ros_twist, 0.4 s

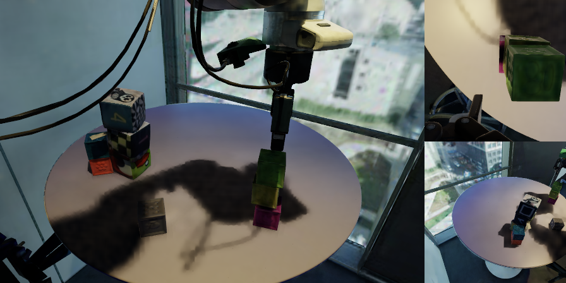R 588 -273 209, 0 -4 -100, 95 32 -1, 88. Camera 162 -406 439, 73 48 -49, 56 -83 3

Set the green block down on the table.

twist: {linear: {x: -0.001, y: 0.001, z: 0.002}, angular: {x: 0.00, y: -0.01, z: 0.00}}
gripper: {position: 0.088}
